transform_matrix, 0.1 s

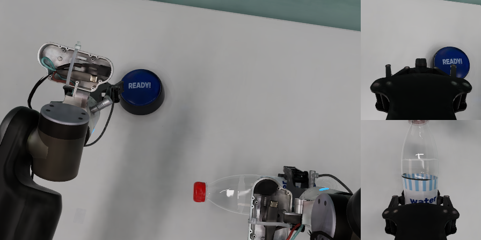R 456 -134 70, 34 14 -93, 94 -1 34, 55. L 621 189 89, 70 4 -71, 7 -100 1, 0. Camera 252 11 820, 39 4 -92, 9 -100 -1
right matrix: -0.042 0.940 0.340 0.456 0.991 -0.005 0.136 -0.134 0.130 0.342 -0.931 0.070; gripper: 0.055
left matrix: 0.711 0.068 0.700 0.621 0.057 -0.998 0.040 0.189 0.701 0.011 -0.713 0.089; gripper: 0.000

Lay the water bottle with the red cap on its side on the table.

right matrix: -0.073 0.943 0.324 0.457 0.996 0.052 0.072 -0.141 0.051 0.328 -0.943 0.064; gripper: 0.038
left matrix: 0.711 0.069 0.700 0.621 0.056 -0.998 0.041 0.189 0.701 0.010 -0.713 0.089
